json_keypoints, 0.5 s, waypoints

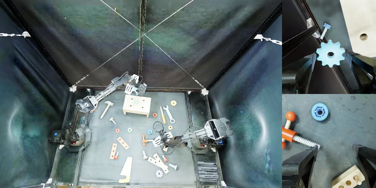R 8 -150 40, 34 22 -91, 48 -88 -4, 59. L 354 48 185, 17 -15 -97, -89 41 -22, 52. Camera -209 10 1240, 44 -2 -90, 1 -100 3
{"right": {"points": [-33.2, -177.1, 149.1, -11.3, -115.4, 41.0, 26.5, -185.2, 38.0]}, "left": {"points": [333.8, 66.9, 301.7, 322.3, 63.0, 177.1, 385.7, 33.7, 192.8]}}

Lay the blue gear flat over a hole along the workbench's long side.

{"right": {"points": [-33.2, -177.0, 149.2, -11.2, -115.2, 41.2, 26.6, -184.9, 38.1]}, "left": {"points": [302.9, 12.3, 311.2, 293.5, -17.9, 191.8, 350.8, -8.0, 199.1]}}
